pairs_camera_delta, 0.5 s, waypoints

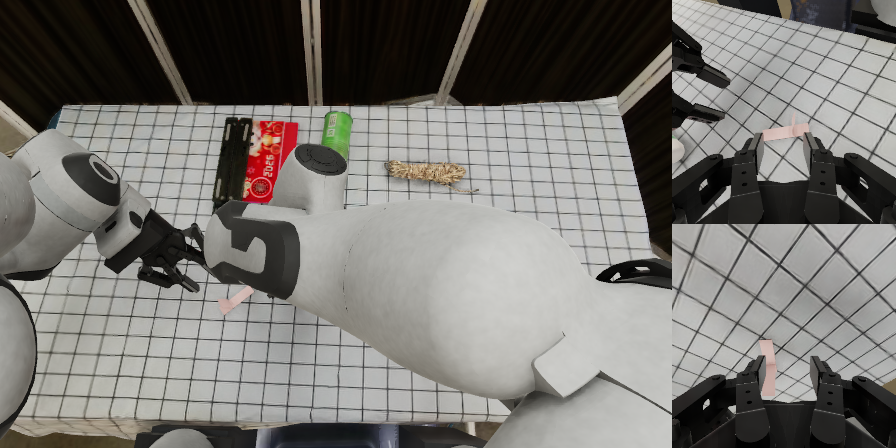R -127 104 767, -33 57 75, 58 75 -31, 42. L -249 97 762, 55 64 54, -78 63 5, 38. Camera 844, 0 -35 -94

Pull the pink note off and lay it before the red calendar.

R: position x=-31 y=+3 z=+22 rotation rx=-0.4 ry=-3.2 rz=-1.6 grip=+1 | L: position x=+2 y=+5 z=+19 rotation rx=-1.3 ry=+5.9 rz=+1.8 grip=+1
